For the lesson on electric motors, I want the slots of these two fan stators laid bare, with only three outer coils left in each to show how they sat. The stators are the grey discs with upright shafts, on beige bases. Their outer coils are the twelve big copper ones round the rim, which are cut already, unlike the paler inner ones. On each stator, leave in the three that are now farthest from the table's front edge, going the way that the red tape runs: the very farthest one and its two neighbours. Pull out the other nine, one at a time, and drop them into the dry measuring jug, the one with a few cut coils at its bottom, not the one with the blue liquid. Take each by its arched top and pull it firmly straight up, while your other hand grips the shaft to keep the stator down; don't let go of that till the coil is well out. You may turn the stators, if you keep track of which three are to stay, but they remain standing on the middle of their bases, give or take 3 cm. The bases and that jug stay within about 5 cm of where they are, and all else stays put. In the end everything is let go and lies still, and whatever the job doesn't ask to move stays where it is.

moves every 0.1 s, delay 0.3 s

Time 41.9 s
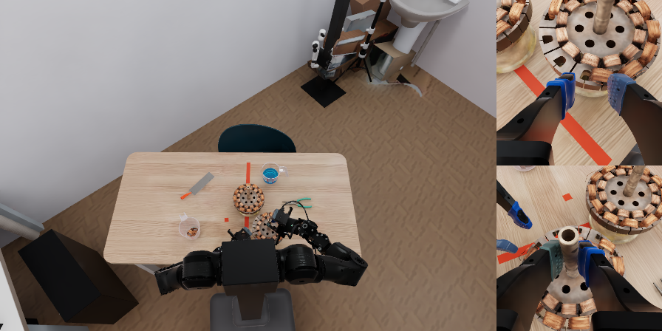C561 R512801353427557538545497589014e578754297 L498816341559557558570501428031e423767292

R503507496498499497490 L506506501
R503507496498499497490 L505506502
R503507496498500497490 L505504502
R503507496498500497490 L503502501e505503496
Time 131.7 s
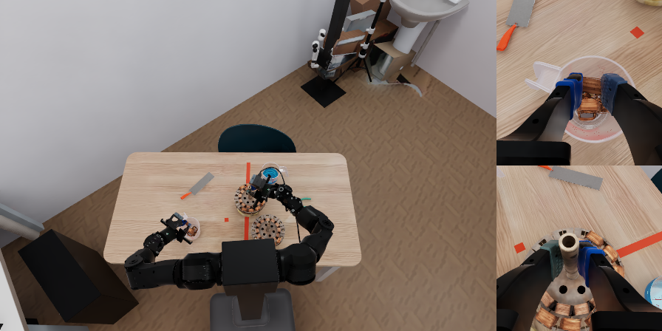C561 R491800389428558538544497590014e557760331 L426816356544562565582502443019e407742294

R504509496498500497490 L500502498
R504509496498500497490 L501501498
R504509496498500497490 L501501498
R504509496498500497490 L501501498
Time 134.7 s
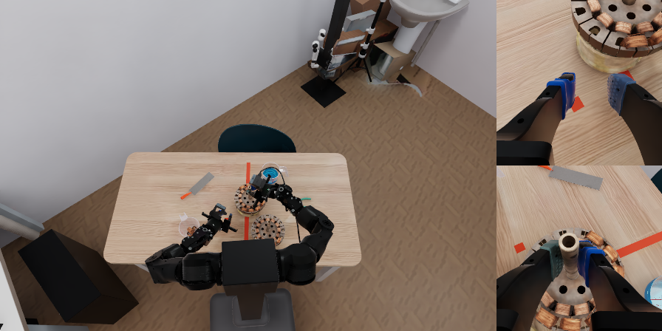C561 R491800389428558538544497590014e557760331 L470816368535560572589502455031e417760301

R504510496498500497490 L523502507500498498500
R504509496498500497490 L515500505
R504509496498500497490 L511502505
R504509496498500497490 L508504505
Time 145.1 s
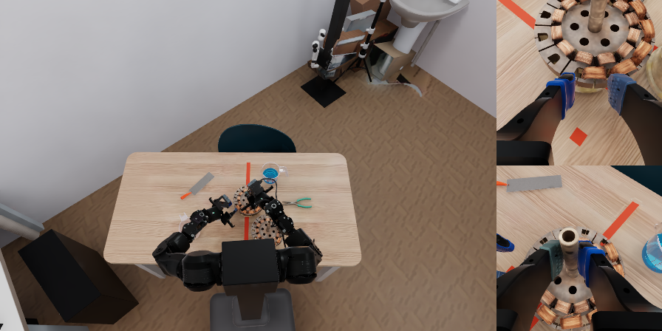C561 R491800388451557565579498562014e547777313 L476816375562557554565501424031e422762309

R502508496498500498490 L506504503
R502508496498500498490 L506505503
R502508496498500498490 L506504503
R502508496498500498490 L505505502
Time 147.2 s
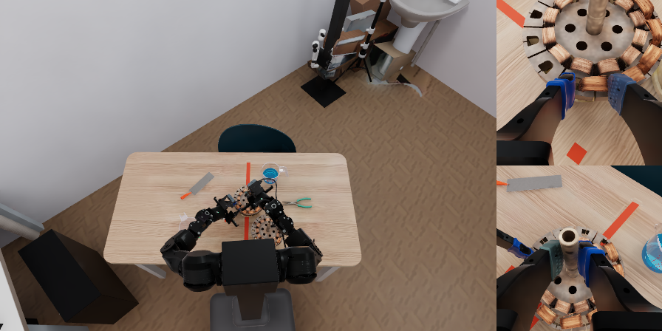C561 R491800388451557565579498562014e547776313 L480821378563556553564501423031e427765312

R501507496 L498502500500499501484
R501507496 L500496502501499499484
R501508495497499499490 L502491504502499498484
R502510494496499498490 L506484508504499495490
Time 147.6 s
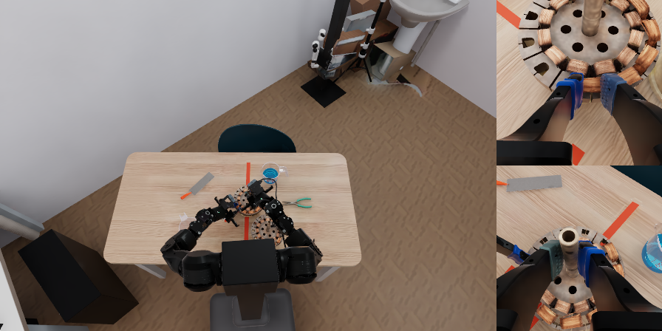C561 R491800388451557565579498562014e547776313 L480821377564557552562501422018e427765313

R503512493496499497490 L510477511505499491490
R503512493496500497490 L509471510505499491490
R503512493496500497490 L507466510505498492490
R502509495497500498490 L494469502503498496490
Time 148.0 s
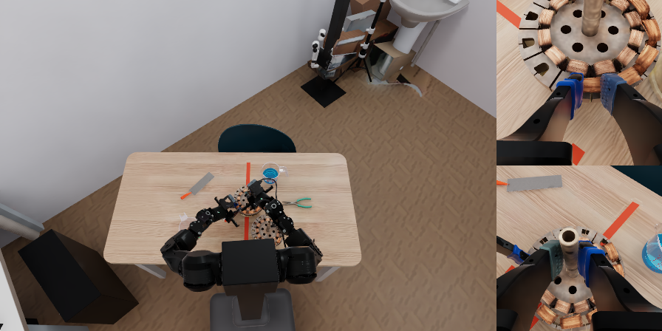C561 R491800387450557565579498562014e547776313 L480820377564557552562501422018e426765312

R501507496498500499490 L474484490499497502490
R497496501502500502490 L462494487498495503490
R494486506506499505490 L462502484498494503490
R492477509509499507490 L462506483497494504490
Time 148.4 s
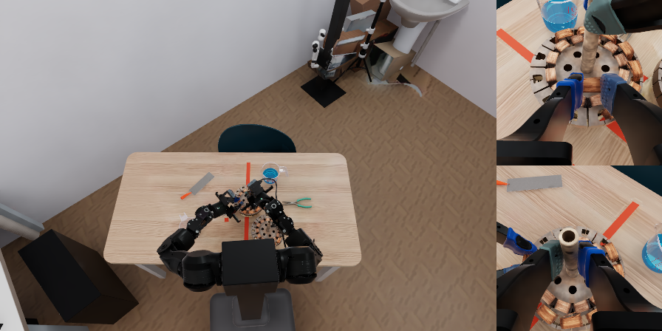C561 R491800387450557565579498562014e547776313 L480808379567549556564500423018e423762310

R491470513511500509490 L463505483497495503490
R492464512511505509490 L462504484498495503490
R493456513512509509490 L462504484498494503490
R492457513512514509490 L463504483497494503490
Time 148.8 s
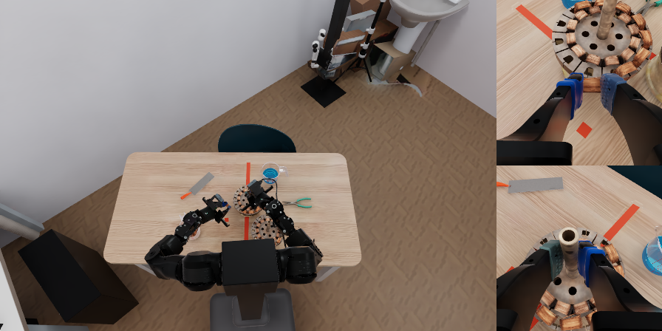C561 R491800387449556566578497563014e547777312 L466809373561553559569501428018e415757303

R491459515513517508490 L463504483497495503490
R492464514513518507490 L463504484497495503490
R493468511512518506490 L463505484497495502490
R494468511512518506490 L462505484497494503490
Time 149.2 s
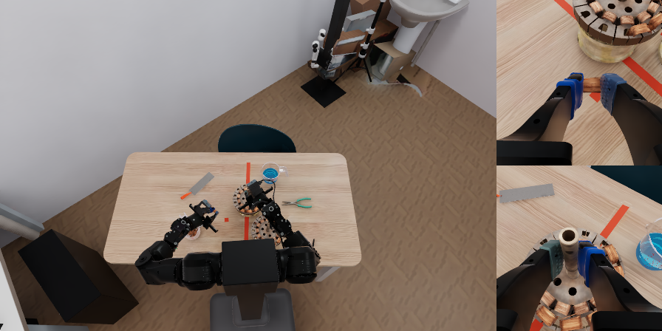C561 R491797389461553575587496548014e544778311 L453810367555556562574501433018e411751298

R496466513513518505490 L462505484497494503490
R496466513513515505490 L467504486497495503490
R497468513512513504490 L470504487497496503490
R497480510510508503490 L476504490498497502490
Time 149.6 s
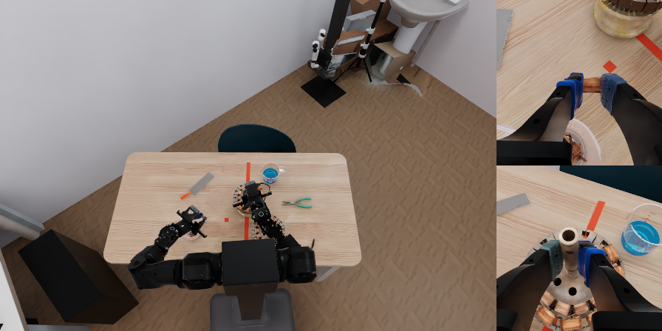C561 R491797389481552583596494526014e537780309 L440811361550559563578501437018e408746294

R497490509508503503490 L479505491498497501490
R500495505504501503490 L485505494499497501490
R503494504502502503490 L489505495
R503495503500502502490e495501497 L492504496
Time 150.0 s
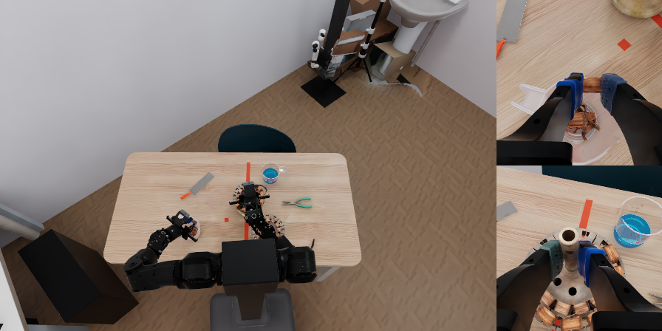C561 R490799389489553584599495516014e533781308 L431813358546562564580501440018e407743292

R503494503 L495503497
R502497501501501501490 L497503497
R502499500500501501490 L497503497
R502502499499501500490 L496504497
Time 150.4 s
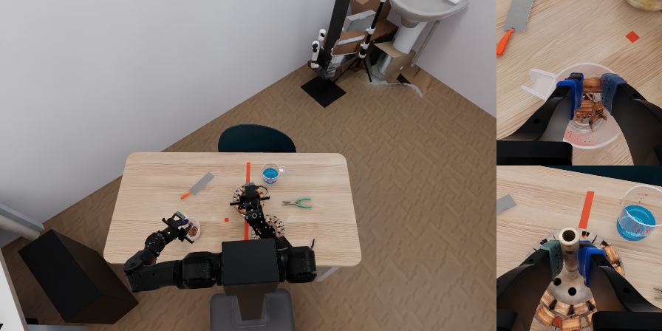C561 R491800388489556582599497515014e532781307 L427814357544562565582502442018e407742292

R502503498498501500490 L498504498
R501500499499501501527 L499505498
R501497501501501501527 L498506498
R501496502502501501521 L499507498
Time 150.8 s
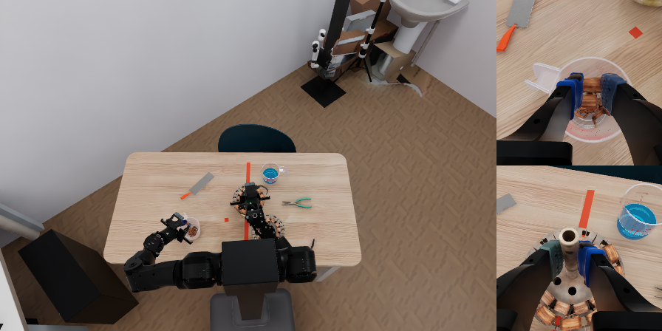C561 R491800388489556582599498515014e532781307 L426815356544562565582503442018e407743292

R501495503 L499507499
R501496503 L501504500
R501496503 L501502500
R501495503
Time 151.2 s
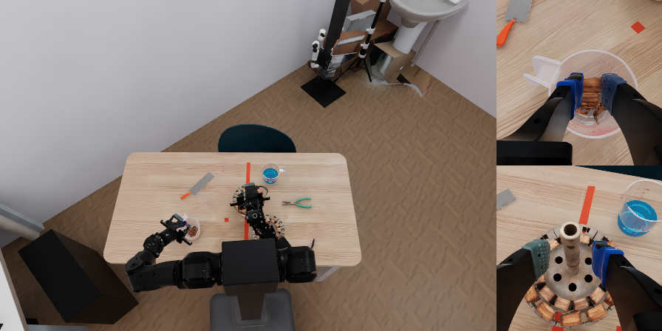C561 R491801388489557581599497516040e532781307 L425817355544563564582502442018e407744292

R501495503
R501496503
R501498502
R501498501
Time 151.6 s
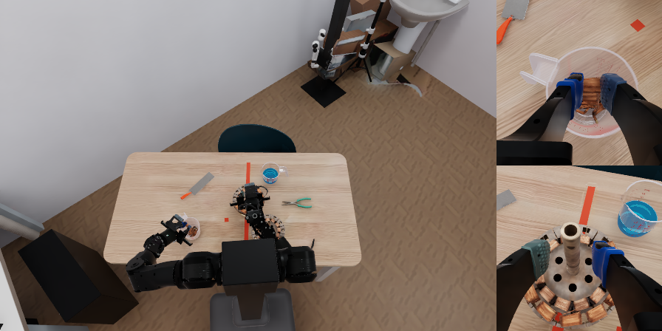C561 R491801388488557581599497516040e532781307 L426818355544563564582502442018e408745292

hold
hold
hold
hold
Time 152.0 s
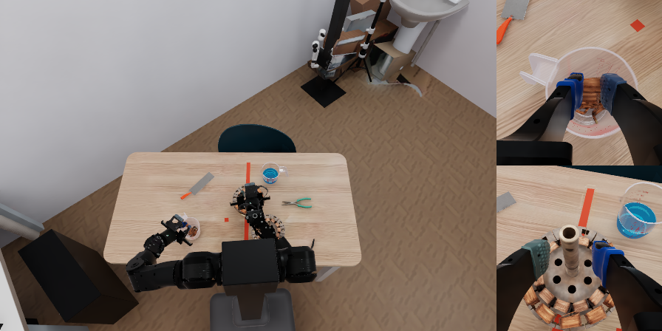C561 R491800388489556582599497515040e533781307 L426818355544563564582502442018e408745292

R500500500500496500500 L500500500499499500515
R499500500500491500500 L499501500499499500515
R501500501500485500500 L504494502500501500512
R503500501500482499500 L510487504
R505499502501481498500 L521488508501503499500
R504498503502481499500 L527492512501504500500
R505499503502481499500 L533496514501505499500
